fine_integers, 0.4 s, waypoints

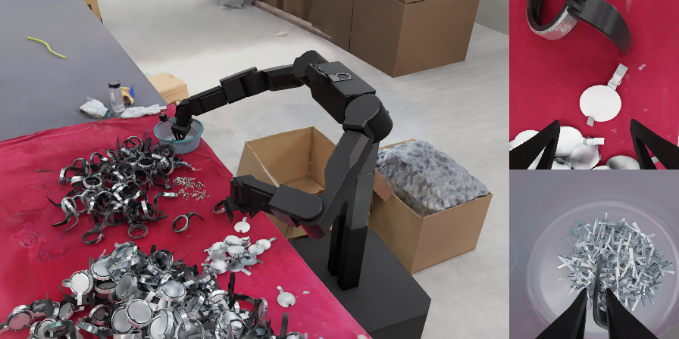R 467 -559 32, 17 -11 -98, -57 -82 0, 18. L 389 75 56, 2 -18 -98, -100 -1 -2, 71. Camera 815 1428 1233, -27 -78 -56, -94 33 0
46737,-55858,3199,29261,-9210,3015,1844,38871,7521,5599,21434,-21285,2091,7117

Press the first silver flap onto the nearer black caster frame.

46609,-55601,9402,29676,-8972,2917,2006,38354,6877,1839,21341,-21228,1862,7248
